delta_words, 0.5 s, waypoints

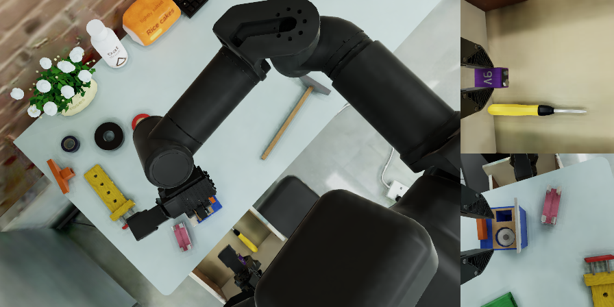R -83 864 39, -1 100 -1, -52 1 85, 42. L 43 1243 -164, -11 98 15, 73 -3 68, 26. Camera 998, 0 99 17, 100 0 0

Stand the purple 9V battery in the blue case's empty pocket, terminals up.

R left 38 up 116 away 73 tipnear 2 cw 25 tipleft 1 close 5 L left 31 up 103 near 16 tipaway 21 cw 21 tipleft 3 close 26
